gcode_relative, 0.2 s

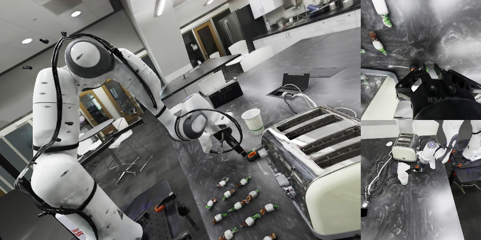R 562 91 24, 26 -8 -96, 23 97 -2, 34. Camera 309 -533 512, 13 94 -31, 84 -27 -47

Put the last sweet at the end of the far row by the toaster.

G91 G1 X8.3 Y-5.4 Z-2.6
